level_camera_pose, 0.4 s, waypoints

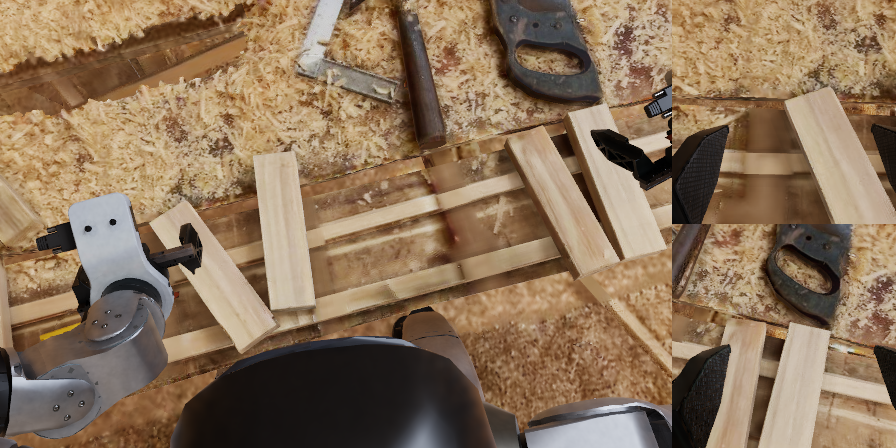R 289 613 209, -33 74 58, 89 3 46, 81. L -186 638 95, -15 80 58, 96 -1 27, 81. Camera 738, 0 99 17, 100 0 0
R572653302467574558589503546081 L453660274485580558596499527081

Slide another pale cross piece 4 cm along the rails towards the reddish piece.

R572653302467574558589503546082 L449654275504575565600498496082
